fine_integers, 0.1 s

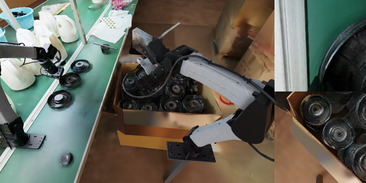R 215 -192 203, 34 32 -88, 69 -72 1, 98. L 405 374 34, 25 0 -97, -5 -100 -2, 3. Camera -230 -170 672, 65 4 -76, 6 -100 0
21501,-19186,20303,-26801,-10857,-6677,9786,40504,37360,3410,-31045,838,-3971,308

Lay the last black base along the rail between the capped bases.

21520,-19185,20293,-26795,-10854,-6691,9780,40592,37364,3213,-31154,848,-3952,0
